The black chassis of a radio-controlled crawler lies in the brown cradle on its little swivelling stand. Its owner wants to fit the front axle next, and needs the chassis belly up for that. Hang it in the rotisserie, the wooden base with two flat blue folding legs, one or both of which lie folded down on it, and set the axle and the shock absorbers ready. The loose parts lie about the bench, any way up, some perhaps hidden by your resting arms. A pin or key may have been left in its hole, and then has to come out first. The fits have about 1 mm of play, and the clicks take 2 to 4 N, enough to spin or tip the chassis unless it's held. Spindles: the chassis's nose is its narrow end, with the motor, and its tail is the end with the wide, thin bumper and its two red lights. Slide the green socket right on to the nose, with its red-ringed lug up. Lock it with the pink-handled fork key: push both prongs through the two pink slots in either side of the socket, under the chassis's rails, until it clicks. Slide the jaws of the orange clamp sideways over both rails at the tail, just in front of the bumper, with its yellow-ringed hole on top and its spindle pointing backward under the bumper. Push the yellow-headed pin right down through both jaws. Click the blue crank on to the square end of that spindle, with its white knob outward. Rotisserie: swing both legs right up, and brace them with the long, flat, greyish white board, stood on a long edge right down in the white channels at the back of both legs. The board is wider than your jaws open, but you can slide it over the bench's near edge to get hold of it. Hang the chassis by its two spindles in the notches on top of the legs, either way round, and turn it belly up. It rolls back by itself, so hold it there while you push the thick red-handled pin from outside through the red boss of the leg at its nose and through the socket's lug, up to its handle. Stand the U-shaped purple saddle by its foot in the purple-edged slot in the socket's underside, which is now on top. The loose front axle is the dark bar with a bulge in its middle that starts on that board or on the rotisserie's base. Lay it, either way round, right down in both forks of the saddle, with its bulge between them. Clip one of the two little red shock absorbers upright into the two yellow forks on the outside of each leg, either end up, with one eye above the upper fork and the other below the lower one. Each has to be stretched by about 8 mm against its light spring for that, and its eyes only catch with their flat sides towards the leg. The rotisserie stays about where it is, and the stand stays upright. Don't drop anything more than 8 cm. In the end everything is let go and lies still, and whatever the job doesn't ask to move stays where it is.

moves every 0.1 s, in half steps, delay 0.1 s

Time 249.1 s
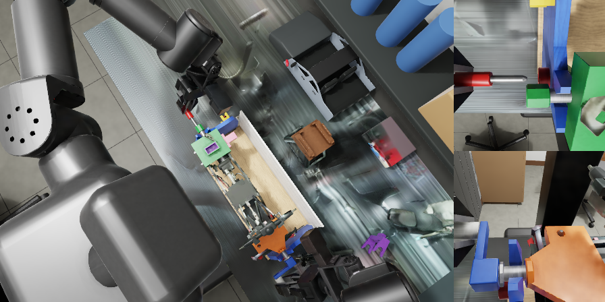C579 R539721205435573479562566542019e569615163 L472730327468589468426455450016e428627357

Re502496508
hold
hold
hold
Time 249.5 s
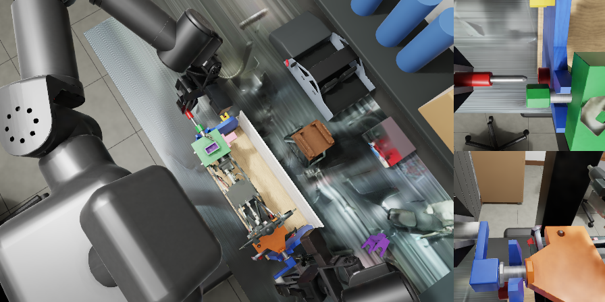C579 R539721205435573480562566542019e569614164 L472730327468589468426455450016e428627357

L502502497502502501490
L504502493
L507502490502504501490
L506504492
L507502490
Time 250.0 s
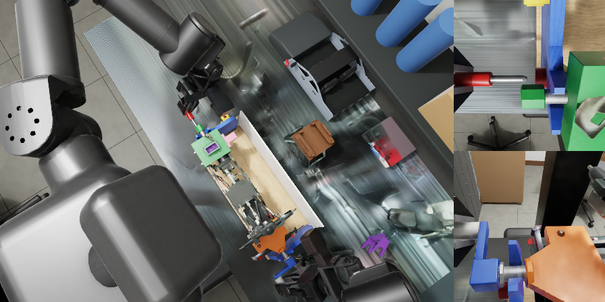C579 R539721205435573479562566542019e569614164 L473730326466589469426455450016e430627357

L507500490
L506500492
L506500492
L506500492
